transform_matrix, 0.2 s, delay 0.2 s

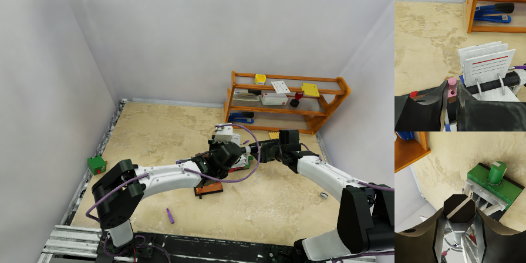R 397 -171 111, 63 27 -73, -71 -18 -68, 38. L 358 -7 177, 95 -2 -32, -2 -100 2, 10. Camera -83 53 819, 62 4 -79, 8 -100 2
right matrix: 0.314 -0.707 0.634 0.397 -0.946 -0.179 0.269 -0.171 -0.076 -0.684 -0.725 0.111; gripper: 0.038
left matrix: 0.319 -0.016 0.948 0.358 0.016 -1.000 -0.022 -0.007 0.948 0.023 -0.319 0.177; gripper: 0.010

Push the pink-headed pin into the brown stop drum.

right matrix: 0.320 -0.705 0.632 0.395 -0.944 -0.183 0.274 -0.169 -0.077 -0.685 -0.725 0.111; gripper: 0.023
left matrix: 0.307 -0.016 0.952 0.354 0.015 -1.000 -0.021 -0.005 0.952 0.020 -0.307 0.167; gripper: 0.000
